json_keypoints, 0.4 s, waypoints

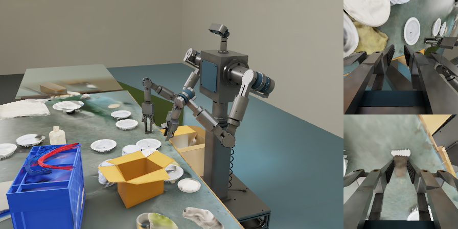R 388 -356 14, 0 0 -100, -75 67 0, 33. L 410 119 166, -2 -62 -79, -2 -79 62, 26. Camera 942 1680 908, -32 -88 -34, -94 34 0
{"right": {"points": [387.6, -355.9, 134.2, 407.7, -373.5, 14.2, 368.1, -338.3, 14.2]}, "left": {"points": [412.0, 192.9, 260.9, 409.8, 100.9, 180.5, 410.5, 137.0, 152.2]}}

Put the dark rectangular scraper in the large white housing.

{"right": {"points": [386.6, -355.4, 151.6, 394.2, -362.0, 31.6, 379.3, -348.7, 31.6]}, "left": {"points": [412.0, 192.9, 260.9, 409.8, 100.2, 181.1, 410.7, 137.8, 151.7]}}
